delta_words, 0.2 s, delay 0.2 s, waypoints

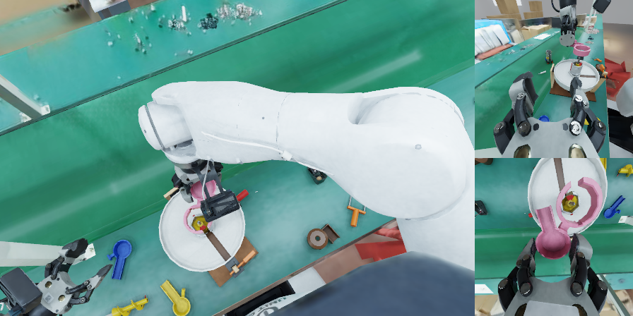R -79 642 149, 8 97 -24, -91 -3 -41, 67. L -296 624 2, 62 9 78, 78 0 -62, 67. Camera 910, 0 95 33, 100 0 0

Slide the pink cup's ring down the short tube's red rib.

R left 4 down 9 near 3 ccw 1 close 41 L tipaway 0 open 1
